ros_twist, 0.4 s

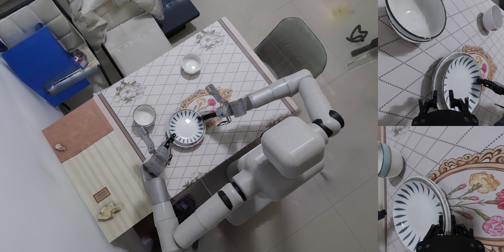R 373 71 43, 38 51 -77, 0 -84 -55, 17. L 372 275 87, 37 -49 -79, -1 -85 53, 25. Camera 126 336 1497, 17 -12 -98, -58 -81 0

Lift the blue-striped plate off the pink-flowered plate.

right_twist: {linear: {x: 0.000, y: 0.000, z: 0.000}, angular: {x: 0.00, y: 0.00, z: 0.00}}
right_gripper: {position: 0.000}
left_twist: {linear: {x: 0.009, y: -0.037, z: -0.045}, angular: {x: -0.02, y: -0.01, z: -0.01}}
left_gripper: {position: 0.018}
